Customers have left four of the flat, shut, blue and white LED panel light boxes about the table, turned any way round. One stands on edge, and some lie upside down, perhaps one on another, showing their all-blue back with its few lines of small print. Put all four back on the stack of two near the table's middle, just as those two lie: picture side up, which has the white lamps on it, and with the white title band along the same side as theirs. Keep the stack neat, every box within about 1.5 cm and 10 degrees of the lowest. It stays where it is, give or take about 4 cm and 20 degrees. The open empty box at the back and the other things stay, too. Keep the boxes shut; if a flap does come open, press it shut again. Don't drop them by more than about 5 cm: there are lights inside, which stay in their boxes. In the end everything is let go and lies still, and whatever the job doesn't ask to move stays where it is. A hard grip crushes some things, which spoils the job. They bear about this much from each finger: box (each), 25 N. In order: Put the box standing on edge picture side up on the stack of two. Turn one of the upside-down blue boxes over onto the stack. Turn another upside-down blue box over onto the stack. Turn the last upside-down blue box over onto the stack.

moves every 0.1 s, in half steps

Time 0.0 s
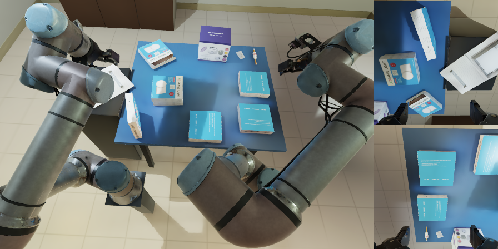C561 R603645391500588548400498504087 L423642397505587549400503504088

R490506497500502502460 L498506502500500500460
R479512493500504504460 L494512504498500500460
R469518492500506506460 L492518507498498502460
R463522491498506506490 L491524509
R461524489498508506460 L489526511496498502460
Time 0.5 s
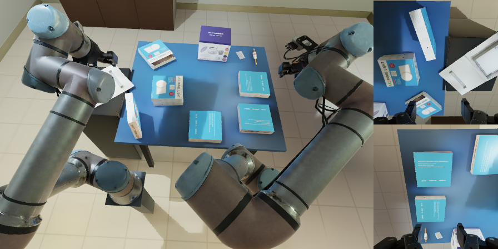C561 R600646390499588548400496506051 L422644398504587549400503504060

R459524489498508506460 L489526511496498502460
R459524489498508506460 L489526511496498502460
R461522489500508506460 L491524509496498502460
R461522489499510508468 L491524509496498502460
R461522489499512512484 L489524509494498502466
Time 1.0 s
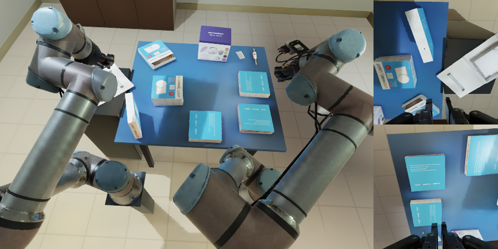C561 R594650388498588548401493510007 L421648399503588547400502503016

R459524489497516514492 L489526509494496502480
R459524489497518516493 L489526511492496503490
R459524489497518516500 L489526511492496505494
R459524487497520518500 L489524511492494505500
R459524487497524520500 L489524509490494505500
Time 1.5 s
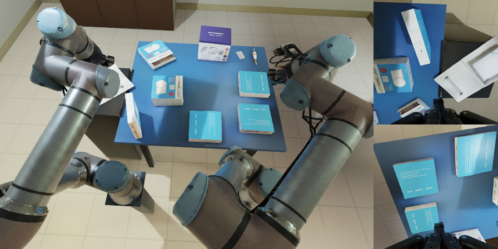C561 R588653387496588547403485520000 L419652401500590544400500501000

R457524487496526522500 L489524509490494505500
R461522489496524522500 L491520509492494505500
R461522489496524522500 L491518509492494505500
R461522489496524522500 L491520511490494507500
R459524489496526522500 L491522511490494507500
